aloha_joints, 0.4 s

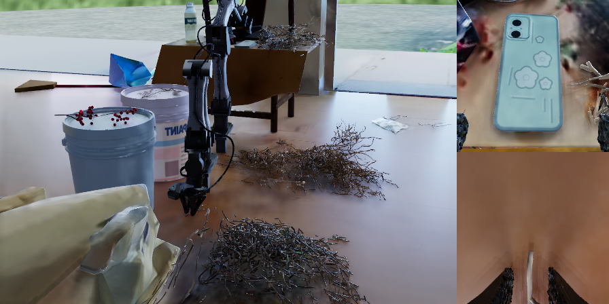R joints -84 102 27 -4 8 35, -2 -466 14, -13 -20 -97, -86 51 1, 28. L joints 84 83 117 -77 7 2, 52 552 501, 20 71 -67, 97 -22 5, 94. Camera 388 -2210 820, -14 94 -32, 99 14 -1
[1.472, 1.440, 2.045, -1.347, 0.130, 0.043, 1.00, -1.469, 1.777, 0.467, -0.066, 0.134, 0.611, 0.30]

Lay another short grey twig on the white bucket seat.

[1.472, 1.440, 2.045, -1.347, 0.130, 0.043, 1.00, -1.467, 1.784, 0.464, -0.061, 0.122, 0.606, 0.16]
